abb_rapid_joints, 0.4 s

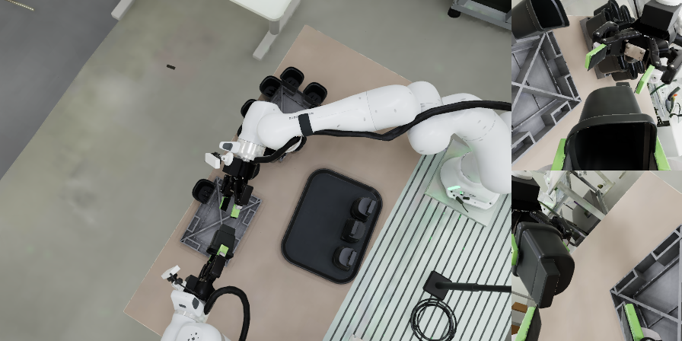R joints 10 52 30 -66 61 122 -54, 630 168 166, -20 94 -27, 62 -9 -78, 71. L joints -7 10 19 -118 -76 98 57, 589 280 189, 15 -93 -34, -27 -37 89, 63. Camera 465 289 1528, 11 -19 -97, -86 -51 0
T_ROB_R: MoveAbsJ [10.3,52.4,29.8,-66.2,60.8,122.3,-54.1], vmax, fine, tool0;
T_ROB_R: g_MoveTo 70.6;
T_ROB_L: MoveAbsJ [-7.3,9.7,18.7,-117.5,-75.5,98.0,57.1], vmax, fine, tool0;
T_ROB_L: g_MoveTo 62.5;

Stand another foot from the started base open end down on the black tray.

T_ROB_R: MoveAbsJ [8.5,57.1,34.7,-64.0,67.7,118.1,-47.4], vmax, fine, tool0;
T_ROB_R: g_MoveTo 70.1;
T_ROB_L: MoveAbsJ [-1.9,20.9,17.0,-115.8,-89.5,80.7,71.6], vmax, fine, tool0;
T_ROB_L: g_MoveTo 21.7;
